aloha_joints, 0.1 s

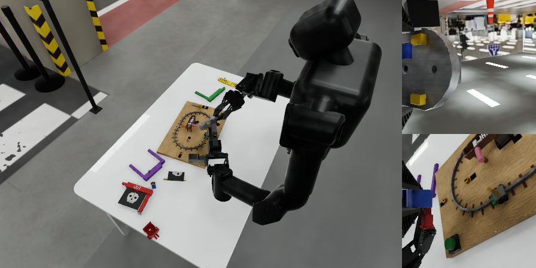R joints -2 -19 33 -133 -139 -60 -58, 391 -9 196, 43 52 -74, -89 39 -24, 21. L joints 7 20 -12 -84 86 40 -42, 398 31 196, 56 -80 24, -17 18 97, 76. Camera 49 745 1082, 31 -55 -78, -87 -50 0
[0.118, 0.357, -0.208, -1.466, 1.493, 0.698, -0.733, 0.76, -0.035, -0.325, 0.579, -2.329, -2.430, -1.050, -1.020, 0.21]

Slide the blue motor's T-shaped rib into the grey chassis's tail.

[0.118, 0.357, -0.209, -1.467, 1.493, 0.698, -0.734, 0.35, -0.030, -0.315, 0.584, -2.326, -2.426, -1.049, -1.002, 0.00]
